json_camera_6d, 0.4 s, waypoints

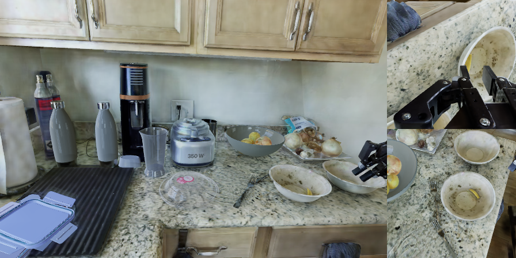R 506 136 617, -54 70 46, -78 -63 4, 26. Camera 451, 4 -95 -32
{"arm": {"position": [0.506, 0.136, 0.617], "rotation": [-0.318, 0.339, -0.886, -0.777, -0.629, 0.038], "gripper": 0.026}}

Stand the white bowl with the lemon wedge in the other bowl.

{"arm": {"position": [0.498, 0.184, 0.674], "rotation": [-0.480, 0.255, -0.839, -0.608, -0.786, 0.109], "gripper": 0.026}}
